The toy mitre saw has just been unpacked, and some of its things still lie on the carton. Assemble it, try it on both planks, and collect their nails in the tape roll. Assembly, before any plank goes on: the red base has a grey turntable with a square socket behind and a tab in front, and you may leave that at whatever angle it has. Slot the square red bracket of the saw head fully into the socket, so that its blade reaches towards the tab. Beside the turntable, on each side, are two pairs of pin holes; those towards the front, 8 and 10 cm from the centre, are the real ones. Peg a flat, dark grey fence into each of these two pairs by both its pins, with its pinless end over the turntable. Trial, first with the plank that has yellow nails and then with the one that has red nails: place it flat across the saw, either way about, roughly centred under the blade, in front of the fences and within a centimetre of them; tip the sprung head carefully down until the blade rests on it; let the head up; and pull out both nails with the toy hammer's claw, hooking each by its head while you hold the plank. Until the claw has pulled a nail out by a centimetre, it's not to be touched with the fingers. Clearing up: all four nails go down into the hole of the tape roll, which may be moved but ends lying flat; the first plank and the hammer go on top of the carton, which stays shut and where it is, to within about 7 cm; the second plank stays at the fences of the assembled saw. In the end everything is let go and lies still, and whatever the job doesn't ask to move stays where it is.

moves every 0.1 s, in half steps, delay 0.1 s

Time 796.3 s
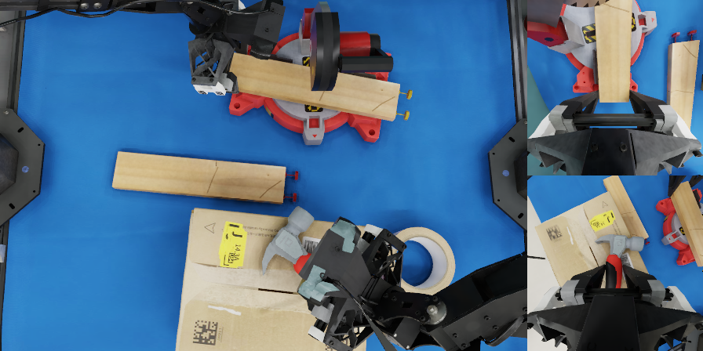C577 R520663257454584530551497586036 L488685333533594489479496402060

R503512510
R502512509
R502512509
R502510509
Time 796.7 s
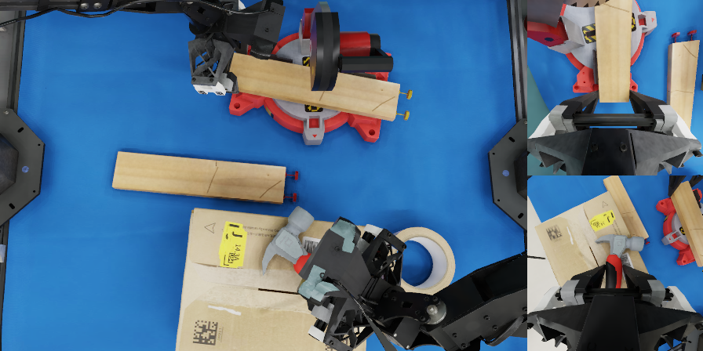C577 R520664257454584530551497586036 L488685333533594489479496402060

R502510509
R502510509
R502510509
R502510509
R502510509
R502510509
R502510509
R503488510
R504466512
R523448530505500496490
R537434540507498499490
R550440547510496500490
